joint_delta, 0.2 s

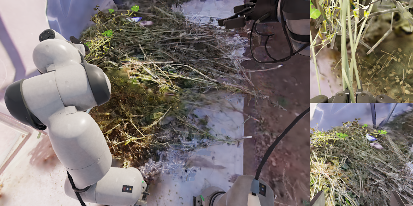R joints 74 -27 -64 -115 28 139 -68, 632 -106 542, 48 70 -53, 82 -57 0, 89. L joints 7 26 32 -108 -27 151 78, 581 660 222, 32 23 -92, -36 -87 -34, 11. Camera 70 -1 923, 41 19 -89, 21 -97 -11

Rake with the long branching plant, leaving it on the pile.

L500500500500500500500489
